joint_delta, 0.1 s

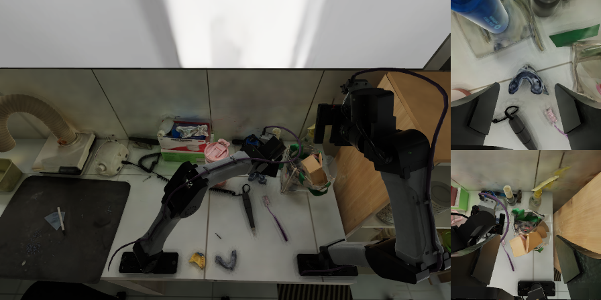R joints 21 76 116 -76 17 11, 276 -254 424, 83 -1 -55, 0 -100 1, 87. L joints -54 129 108 -37 -22 -31, 355 -94 85, 59 -17 -79, -29 -96 -1, 86. Camera -159 34 956, 57 1 -82, 1 -100 -1

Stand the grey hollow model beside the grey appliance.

L504525461571512513501
